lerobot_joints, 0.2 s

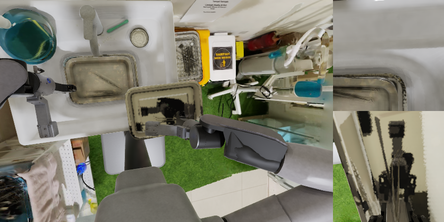R joints 123 48 -137 -133 78 58 16, 238 -160 87, -5 1 -100, 99 -12 -5, 28. L joints -98 49 127 -88 17 -50 -47, 377 241 16, -14 -12 -98, -4 99 -11, 29. Camera 397 20 738, -17 -21 -96, -4 -97 22
{"right_j1.pos": 123.4, "right_j2.pos": 47.7, "right_j3.pos": -137.0, "right_j4.pos": -133.1, "right_j5.pos": 78.2, "right_j6.pos": 58.2, "right_j7.pos": 15.7, "right_grip.pos": 40, "left_j1.pos": -98.4, "left_j2.pos": 49.3, "left_j3.pos": 126.9, "left_j4.pos": -88.4, "left_j5.pos": 17.4, "left_j6.pos": -50.0, "left_j7.pos": -46.6, "left_grip.pos": 41}

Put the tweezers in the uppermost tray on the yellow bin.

{"right_j1.pos": 123.6, "right_j2.pos": 47.7, "right_j3.pos": -137.5, "right_j4.pos": -133.5, "right_j5.pos": 78.6, "right_j6.pos": 58.0, "right_j7.pos": 15.1, "right_grip.pos": 41, "left_j1.pos": -98.4, "left_j2.pos": 49.3, "left_j3.pos": 126.9, "left_j4.pos": -88.4, "left_j5.pos": 17.4, "left_j6.pos": -50.0, "left_j7.pos": -46.6, "left_grip.pos": 42}
